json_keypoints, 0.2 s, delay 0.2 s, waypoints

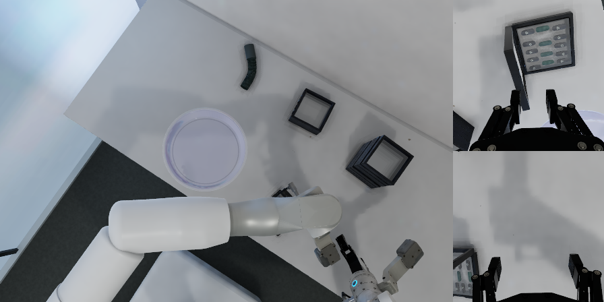R 469 -225 98, 36 12 -93, -30 -92 -24, 72. L 483 -43 126, 2 2 -100, -89 46 0, 27. Camera 397 95 1158, 11 7 -99, 53 -85 0
{"right": {"points": [426.3, -240.2, 208.6, 482.9, -182.6, 108.6, 455.2, -268.0, 86.5]}, "left": {"points": [480.8, -45.3, 246.4, 461.7, -31.9, 126.3, 503.7, -53.9, 126.6]}}

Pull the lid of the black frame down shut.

{"right": {"points": [426.4, -240.1, 208.9, 483.0, -182.8, 108.7, 455.0, -268.1, 86.7]}, "left": {"points": [491.0, -48.9, 242.7, 469.1, -38.6, 122.7, 514.0, -55.9, 122.6]}}
